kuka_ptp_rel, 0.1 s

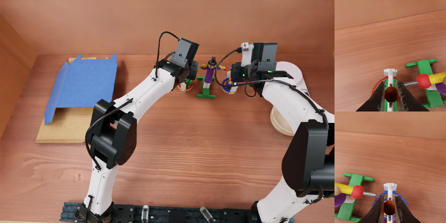R joints 2 110 81 -14 -5 -3, 528 -229 169, 73 9 -68, 11 -99 -1, 13. L joints -31 131 112 -26 -10 -10, 546 -31 161, 70 -20 -69, -27 -96 0, 12. Camera 49 6 752, 44 5 -90, 3 -100 -4

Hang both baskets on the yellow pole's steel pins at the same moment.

R: PTP_REL {A1 0.00, A2 -0.14, A3 -0.49, A4 0.47, A5 0.09, A6 0.08}
R: GRIP(0.0)
L: PTP_REL {A1 0.02, A2 0.13, A3 0.34, A4 -0.26, A5 0.04, A6 -0.07}
L: GRIP(0.0)
